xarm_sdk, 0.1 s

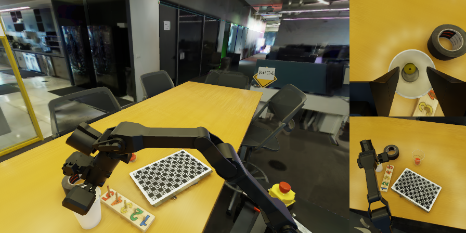R 462 361 122, 44 35 -83, 62 -79 0, 48. Camera 36 457 542, 60 -68 -42, -74 -67 3
arm.set_servo_cartesian([462.3, 361.3, 121.7, -179.7, -34.4, 37.8])
arm.set_gripper_position(475)

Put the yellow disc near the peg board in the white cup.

arm.set_servo_cartesian([421.1, 339.0, 142.3, -179.5, -31.6, 37.9])
arm.set_gripper_position(530)
